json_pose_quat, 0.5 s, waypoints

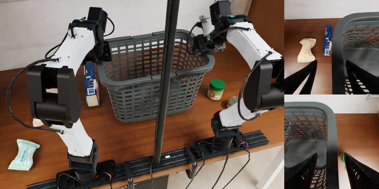R 302 -269 270, 67 0 -75, -1 -100 -1, 65. L 336 154 272, 61 3 -79, 1 -100 -3, 65. Camera -440 169 791, 71 -18 -68, -25 -97 0
{"right": {"position": [0.302, -0.269, 0.270], "rotation": [0.003, -0.934, 0.004, -0.357], "gripper": 0.065}, "left": {"position": [0.336, 0.154, 0.272], "rotation": [0.015, -0.947, 0.002, -0.320], "gripper": 0.065}}

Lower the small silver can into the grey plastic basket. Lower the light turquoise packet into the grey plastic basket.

{"right": {"position": [0.264, -0.337, 0.306], "rotation": [-0.008, -0.952, 0.107, -0.288]}, "left": {"position": [0.285, 0.235, 0.299], "rotation": [0.002, -0.967, 0.032, -0.252]}}
